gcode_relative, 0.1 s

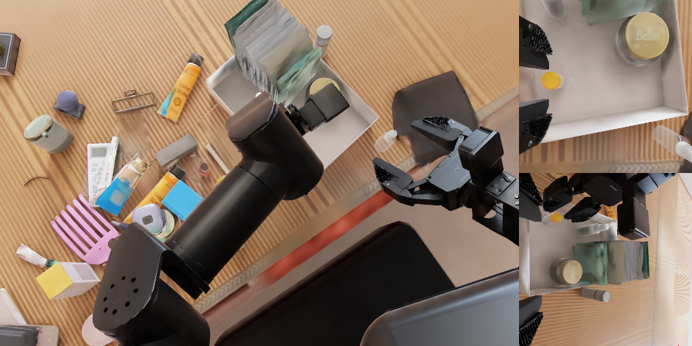R 274 -220 212, 82 14 -56, 16 -99 -1, 82. L 370 -94 74, 0 -23 -97, -100 -2 0, 36. Camera 218 81 1003, 16 -11 -98, -55 -83 0

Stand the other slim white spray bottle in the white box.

T2 G91 G1 X-5.1 Y7.3 Z19.5 A-1.7 B-0.5 C1.7 S51.2
